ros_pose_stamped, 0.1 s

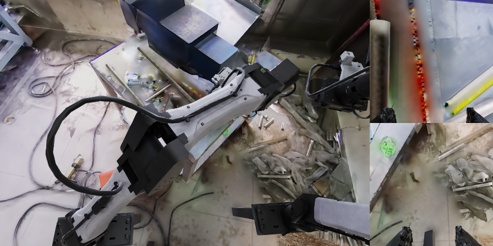R 297 -381 157, 30 -8 -95, -30 -95 -1, 29. L 363 -148 98, 56 -1 -83, 56 -73 39, 45. Camera 48 44 591, 42 -5 -91, -6 -100 3
right_pose: {position: {x: 0.2969, y: -0.3809, z: 0.1572}, orientation: {x: 0.976, y: -0.150, z: 0.154, w: 0.019}}
right_gripper: {position: 0.0290}
left_pose: {position: {x: 0.3633, y: -0.1477, z: 0.0978}, orientation: {x: 0.890, y: 0.351, z: 0.268, w: 0.112}}
left_gripper: {position: 0.0449}

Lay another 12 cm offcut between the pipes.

right_pose: {position: {x: 0.2970, y: -0.3809, z: 0.1573}, orientation: {x: 0.976, y: -0.150, z: 0.155, w: 0.019}}
right_gripper: {position: 0.0300}
left_pose: {position: {x: 0.3649, y: -0.1368, z: 0.1024}, orientation: {x: 0.884, y: 0.355, z: 0.290, w: 0.092}}
left_gripper: {position: 0.0454}
